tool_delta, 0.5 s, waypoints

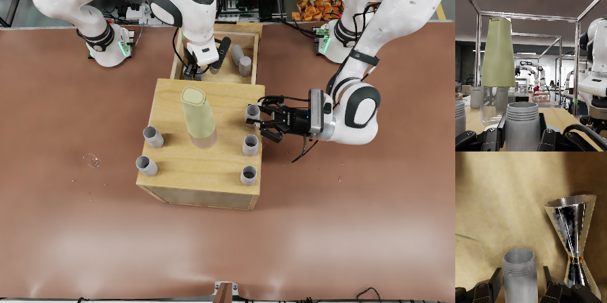R -135 813 586, -16 99 4, -32 -1 -95, 55. L 49 673 349, -98 -18 9, 10 -1 100, 41. Camera 1046, -2 94 34, 100 2 0

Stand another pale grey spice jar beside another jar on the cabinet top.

R507500504501500500446 L500500500500500500535
